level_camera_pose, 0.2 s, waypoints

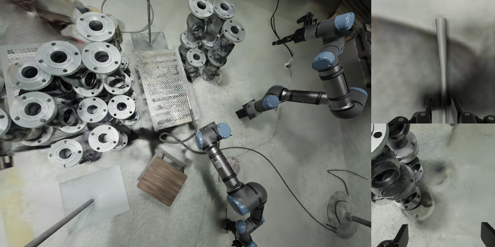R 785 578 701, -23 88 41, 88 1 48, 88. L 672 1155 -715, 0 100 1, -100 0 0, 27. Camera 1172, 22 96 17, 97 -22 0
R696644425477588541588501548088 L668789071500600501400500500027

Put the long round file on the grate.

hold
